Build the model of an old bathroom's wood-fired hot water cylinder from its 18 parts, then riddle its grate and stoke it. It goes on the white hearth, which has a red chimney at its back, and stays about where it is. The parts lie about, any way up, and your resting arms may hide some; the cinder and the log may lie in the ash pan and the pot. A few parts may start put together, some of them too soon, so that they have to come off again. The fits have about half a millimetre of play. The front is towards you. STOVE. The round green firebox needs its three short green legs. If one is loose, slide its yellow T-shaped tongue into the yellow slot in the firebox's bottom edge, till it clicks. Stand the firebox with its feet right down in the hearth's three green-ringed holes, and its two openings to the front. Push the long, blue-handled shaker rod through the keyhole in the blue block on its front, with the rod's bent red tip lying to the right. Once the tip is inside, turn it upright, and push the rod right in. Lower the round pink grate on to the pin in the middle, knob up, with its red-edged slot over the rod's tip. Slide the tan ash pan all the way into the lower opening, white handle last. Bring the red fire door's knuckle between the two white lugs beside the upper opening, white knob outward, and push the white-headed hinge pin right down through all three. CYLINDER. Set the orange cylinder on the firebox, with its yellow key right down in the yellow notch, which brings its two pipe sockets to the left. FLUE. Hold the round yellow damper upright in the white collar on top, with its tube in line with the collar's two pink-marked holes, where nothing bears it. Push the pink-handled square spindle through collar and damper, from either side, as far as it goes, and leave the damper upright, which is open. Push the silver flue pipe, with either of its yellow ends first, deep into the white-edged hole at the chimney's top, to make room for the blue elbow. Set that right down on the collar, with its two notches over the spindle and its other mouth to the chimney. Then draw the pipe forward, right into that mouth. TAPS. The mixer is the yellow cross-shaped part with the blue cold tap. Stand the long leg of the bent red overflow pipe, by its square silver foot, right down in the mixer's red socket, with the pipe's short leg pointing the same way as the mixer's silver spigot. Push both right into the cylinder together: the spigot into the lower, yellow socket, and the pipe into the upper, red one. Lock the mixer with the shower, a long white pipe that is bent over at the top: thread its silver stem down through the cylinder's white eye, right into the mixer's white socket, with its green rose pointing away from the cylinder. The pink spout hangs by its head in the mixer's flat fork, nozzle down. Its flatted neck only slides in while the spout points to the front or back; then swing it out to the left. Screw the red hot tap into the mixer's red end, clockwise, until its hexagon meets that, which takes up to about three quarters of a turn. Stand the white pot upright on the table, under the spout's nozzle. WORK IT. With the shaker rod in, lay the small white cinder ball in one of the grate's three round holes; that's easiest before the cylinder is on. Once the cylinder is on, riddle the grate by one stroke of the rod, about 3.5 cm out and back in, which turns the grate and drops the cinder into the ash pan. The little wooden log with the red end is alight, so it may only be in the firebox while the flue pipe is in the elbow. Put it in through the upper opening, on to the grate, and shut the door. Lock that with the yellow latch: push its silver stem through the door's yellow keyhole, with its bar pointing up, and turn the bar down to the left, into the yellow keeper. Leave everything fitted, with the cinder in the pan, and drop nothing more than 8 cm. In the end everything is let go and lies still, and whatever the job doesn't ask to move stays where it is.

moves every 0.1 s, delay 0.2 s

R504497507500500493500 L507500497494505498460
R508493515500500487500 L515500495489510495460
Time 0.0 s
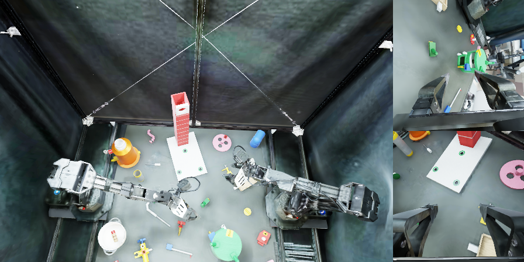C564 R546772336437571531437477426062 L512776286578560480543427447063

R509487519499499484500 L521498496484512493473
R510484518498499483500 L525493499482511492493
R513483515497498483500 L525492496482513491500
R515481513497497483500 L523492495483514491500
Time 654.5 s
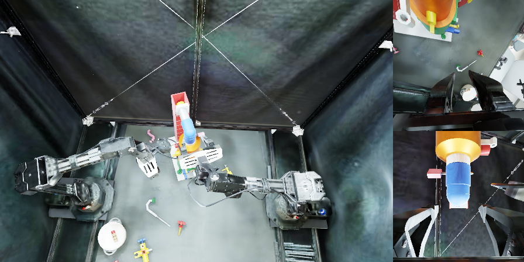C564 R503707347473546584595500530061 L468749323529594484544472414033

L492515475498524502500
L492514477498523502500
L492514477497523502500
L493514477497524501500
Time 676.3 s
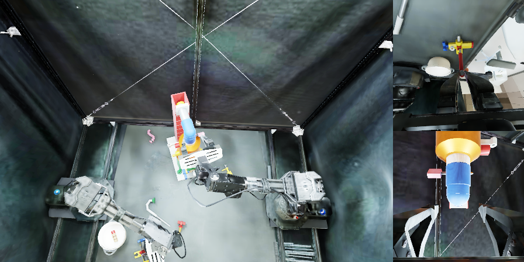C564 R503707347473546584595500530061 L456778249453587485532501405011

L498500501
L498500501
L498501502
L498500501
L498501501
L498500502
L498500501
L498500501
L498500501
L498500501
L498500501
L498500502
L498500502
L498500502
L497500502
L497499503
L497500504
L497501503
L498501503
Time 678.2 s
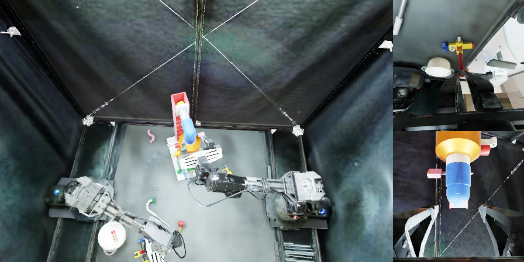C564 R503707347473546584595500530061 L455779249452587485532501405011

L498504503
L498506503
L498505503
L499504503
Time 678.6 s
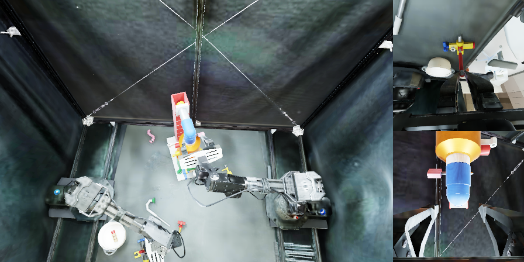C564 R503707347473546584595500530061 L455780249452587485532501405011

L499504503
L499502502
L500499501
hold
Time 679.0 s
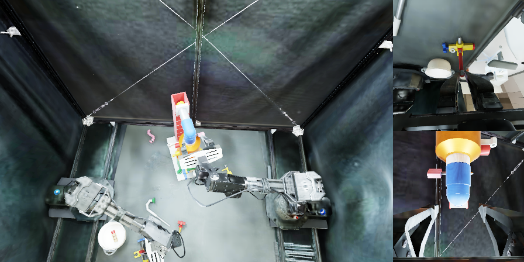C564 R503707347473546584595500530061 L455781249453587485532501405011

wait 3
L499504501
L499508501
L499508502500500501491
L498509502
L498509502
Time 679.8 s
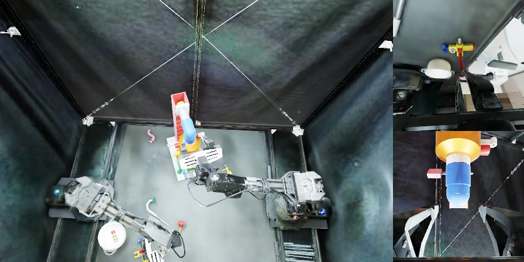C564 R503707347473546584595500530061 L455781249453587485532501405011

L498510502
L498510502
L499507502
L499503501500499500491
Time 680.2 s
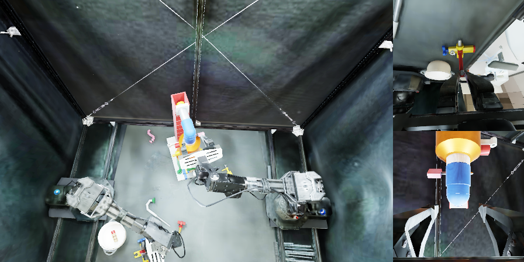C564 R503707347473546584595500530061 L455784249452587485531501405011

L500503501
L499503501
L499503501
L499504501
L499503501
L499504501
L499503501
L500503501
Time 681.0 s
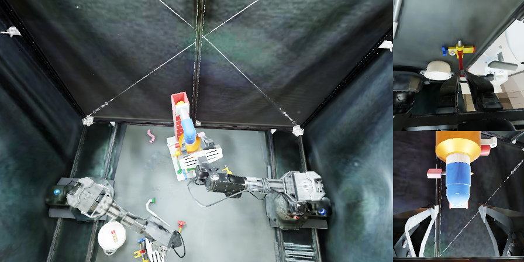C564 R503707347473546584595500530061 L455784249452587485532501405011

L499503501
L500503501
L499503501
L499503501
L499503501
L500502501
L500500500
L500500500500500500518
L500500500500500500518
L500500501500500500513
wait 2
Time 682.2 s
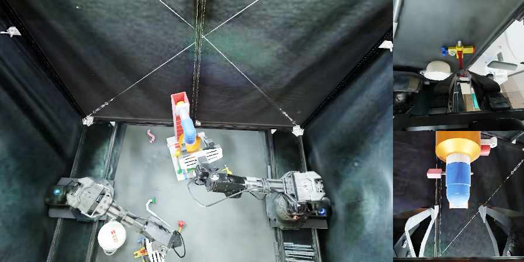C564 R503707347473546584595500530061 L455784249452587484532501405027

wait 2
L506489503
L513479505
L517467505502500495517
L518461505503499490517
L511465503505500484509
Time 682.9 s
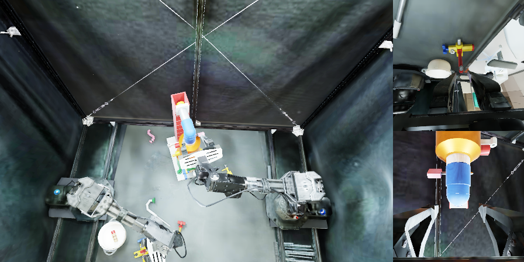C564 R503707347473546584595500530061 L457780250452587485531501405031

L504472502506500480500
L496482498507501478500
L491491497507501478500
L488503497508501478500
